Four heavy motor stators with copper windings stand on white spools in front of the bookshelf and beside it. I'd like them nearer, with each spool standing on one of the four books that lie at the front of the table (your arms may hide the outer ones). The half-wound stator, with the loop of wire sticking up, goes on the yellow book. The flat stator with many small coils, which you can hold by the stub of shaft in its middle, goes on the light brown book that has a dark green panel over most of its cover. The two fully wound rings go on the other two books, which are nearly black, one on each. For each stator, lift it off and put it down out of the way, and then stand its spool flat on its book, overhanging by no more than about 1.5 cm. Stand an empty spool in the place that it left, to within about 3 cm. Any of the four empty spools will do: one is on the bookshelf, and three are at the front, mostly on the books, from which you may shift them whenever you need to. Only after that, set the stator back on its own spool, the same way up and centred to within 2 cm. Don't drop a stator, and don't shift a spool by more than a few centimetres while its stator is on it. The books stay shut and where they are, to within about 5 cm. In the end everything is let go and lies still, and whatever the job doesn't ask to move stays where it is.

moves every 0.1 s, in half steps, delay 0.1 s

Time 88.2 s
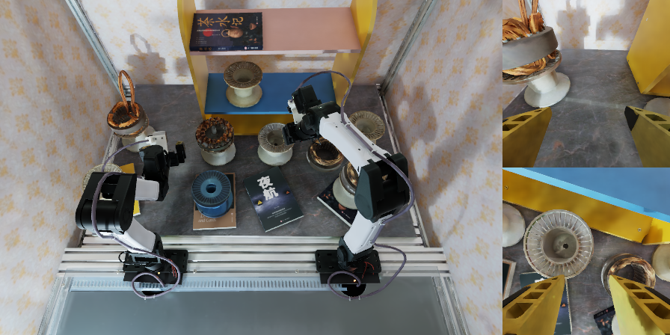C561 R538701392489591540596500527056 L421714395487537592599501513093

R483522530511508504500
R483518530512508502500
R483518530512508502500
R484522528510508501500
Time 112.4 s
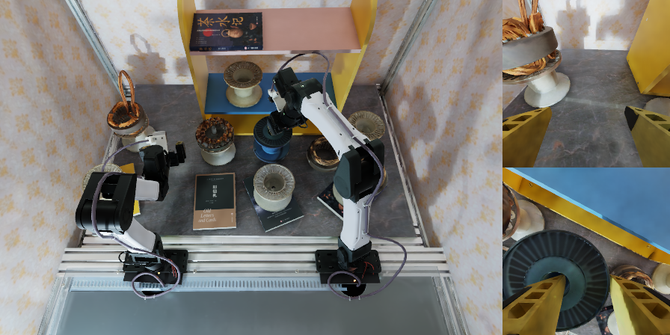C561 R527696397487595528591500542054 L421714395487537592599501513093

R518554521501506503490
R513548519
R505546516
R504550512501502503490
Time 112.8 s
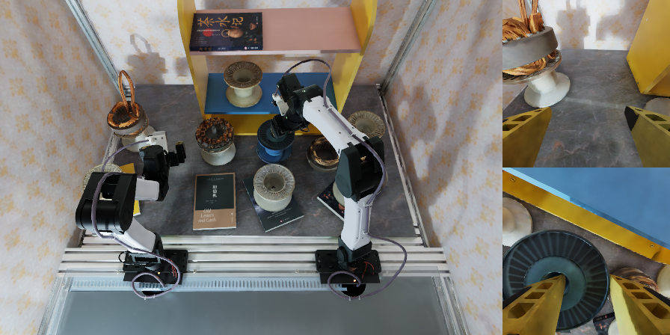C561 R529703399488595529592500539054 L421714395487537592599501513093

R507544511
R506538508
R504538508
R503540505
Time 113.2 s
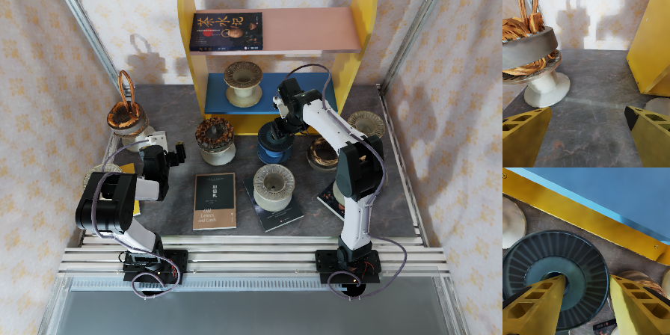C561 R530706400488595530592500538054 L421714395487537592599501513093

R503538503
R503540503
R503536503
R503530503
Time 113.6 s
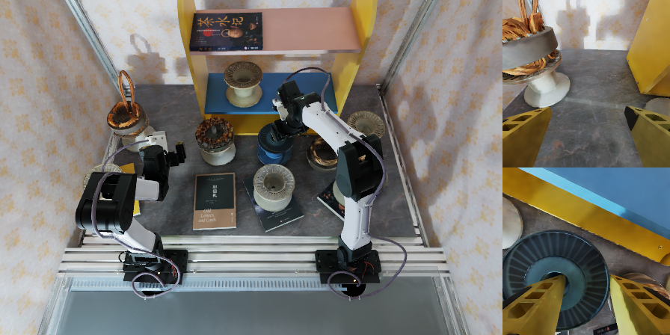C561 R530709400488595530592500538054 L421714395487537592599501513093

R503526503
R504526501
R504528499
R504524499
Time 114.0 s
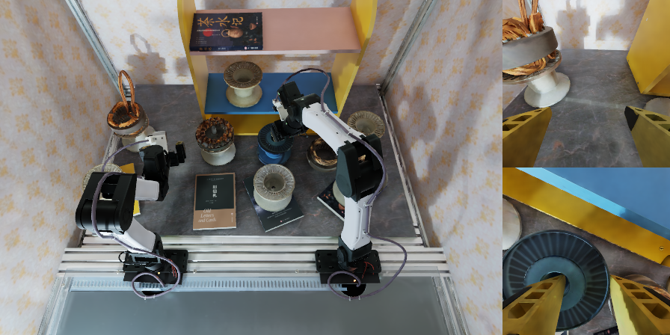C561 R530709401487594531592500538054 L421714395487537592599501513093

R503522499
R501520498
R501520498
R499520497
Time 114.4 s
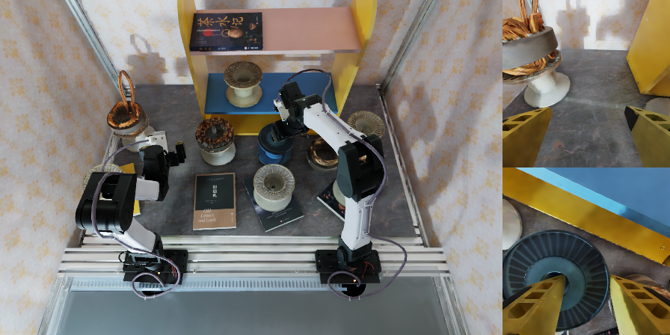C561 R530710401486594531593501538054 L421714395487537592599501513093

R499520497
R499516497
R498508499
R499504497
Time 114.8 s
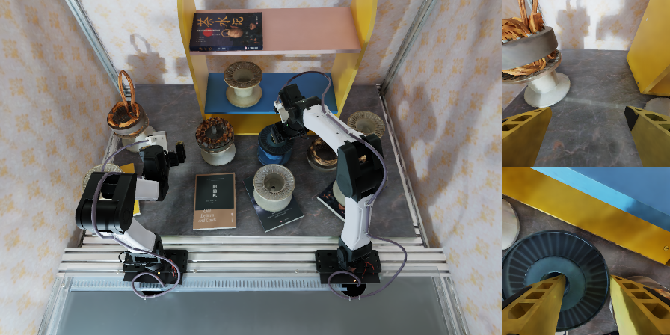C561 R530712401486594531593501538054 L421714395487537592599501513093

hold
R499496497
R499494497
R501494498
R501494498
R501494498
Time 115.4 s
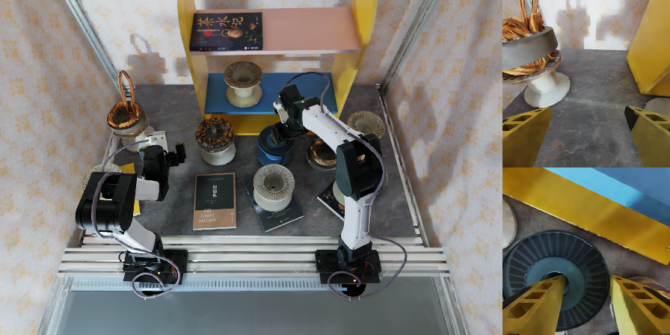C561 R530713401487594530593501538054 L421714395487537592599501513093

R500494500
R500496500
hold
hold
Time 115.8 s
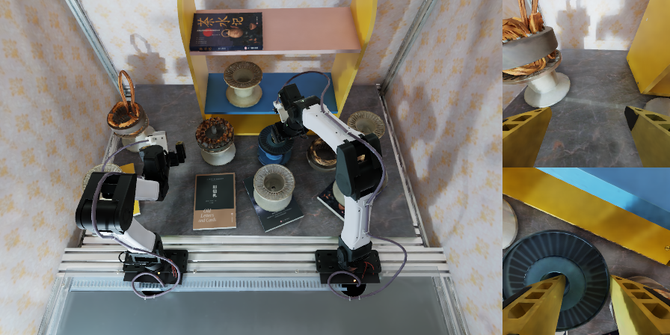C561 R530712401487595530593501538054 L421714395487537592599501513093

hold
R500508500
R500516500
R500516500500500500514
R501516498498500499511
R501516498498500499509
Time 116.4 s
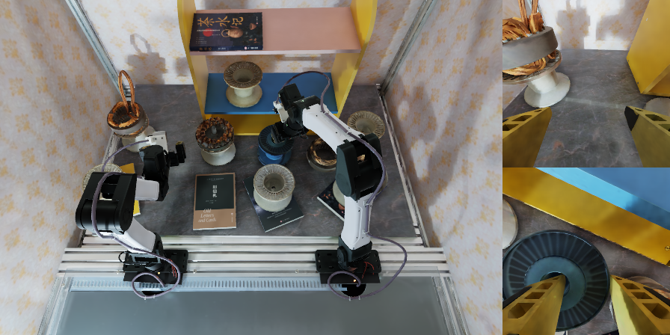C561 R530712401487595530593501538065 L421714395487537592599501513093

R501516498
R501516498
R501516498
R503490492
R505464487
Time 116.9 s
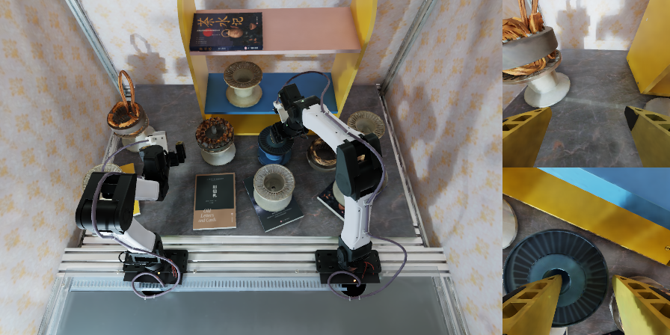C561 R530712401487595530593501538064 L421714395487537592599501513093

R510434478509500503500
R512404472518500508500
R530394462515500505500
R546396450508498503500
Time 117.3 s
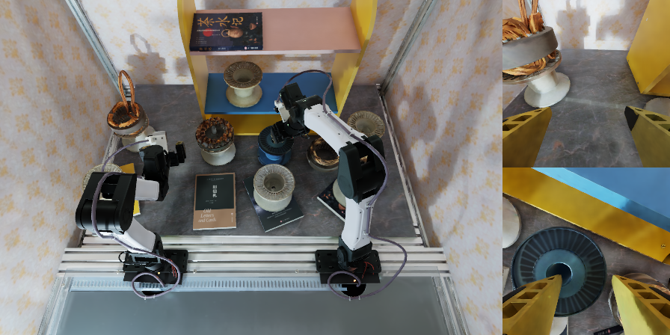C561 R531705398485593533592501538064 L421714395487537592599501513093

R567436445493496496500
R586474440482496492500
R584490440480496491500
R578504438479494493493
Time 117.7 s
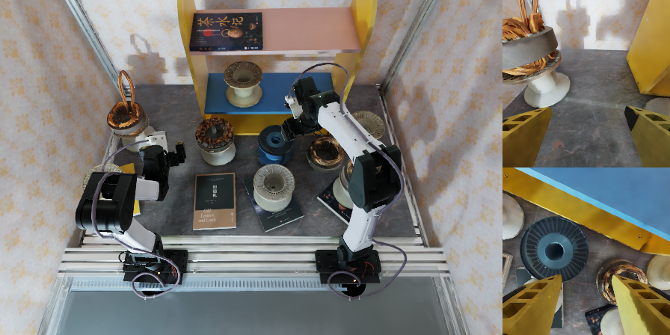C561 R543700394490595530593498538064 L421714395487537592599501513093

R567512438480492495493
R559518444480492497500
R550516452484492499500
R528504461489494502500
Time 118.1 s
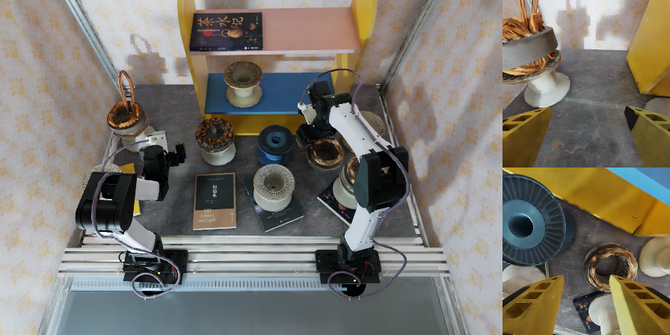C561 R553704389494597521592497539058 L421714395487537592599501513093

R518506466490494503500
R510506470492494504500
R512512472492496504500
R511510474494498504500
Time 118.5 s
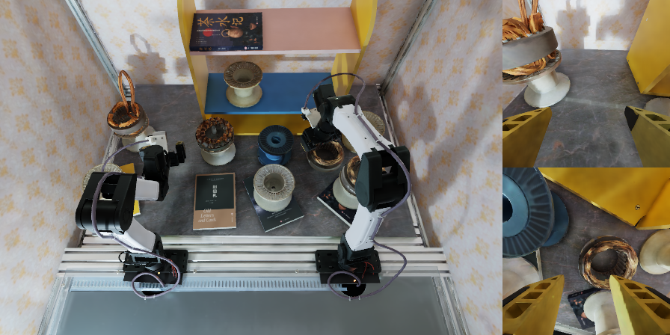C561 R556708387495598517591497542058 L421714395487537592599501513093

R509508480496498505500
R506508483498498506500
R505506487498498506500
R506506489498500506500
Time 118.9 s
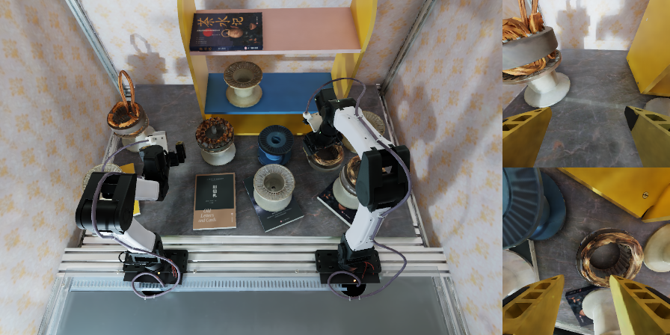C561 R558710385496599513590498543058 L421714395487537592599501513093

R503504492500500506500
R500502494500500506500
R498500493500500506500
R498498493502500507500
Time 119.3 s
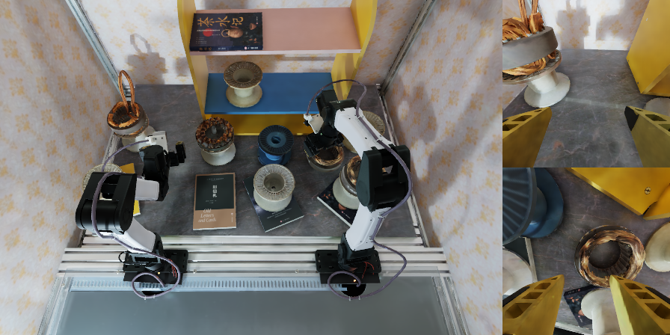C561 R559711385496599513590498543058 L421714395487537592599501513093

R498498493502500507500
R498498493500500506500
R497492497502500507500
R496490499
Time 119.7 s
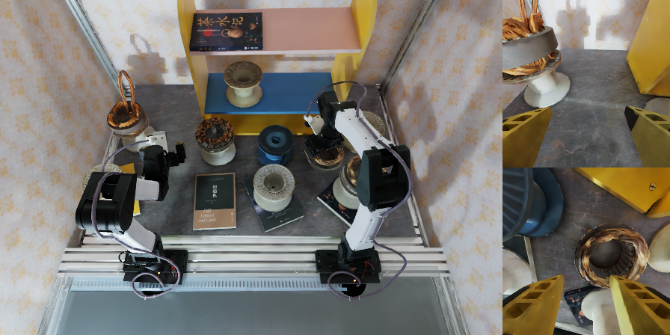C561 R559712384494599512590500543058 L421714395487537592599501513093

R496490499
R498490499
R500490500
R500494500
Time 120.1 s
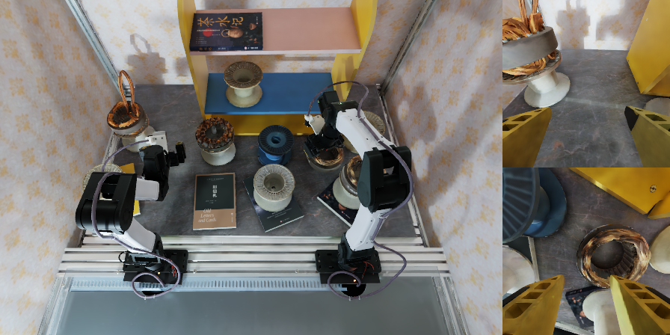C561 R558711384492599513590501543057 L421714395487537592599501513093

hold
hold
hold
R497524503
R491546508
